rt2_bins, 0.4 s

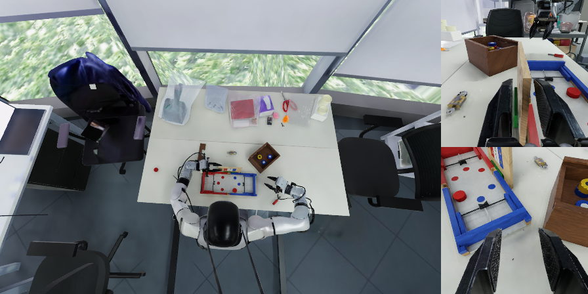R 236 -242 93, 41 78 -48, 88 -47 -1, 37. L 299 26 92, 0 -100 2, -100 0 0, 21. Camera 70 26 1122, 32 0 -95, 5 -100 1

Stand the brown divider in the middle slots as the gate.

0 128 128 128 128 128 128 141 127 129 128 126 128 127 187
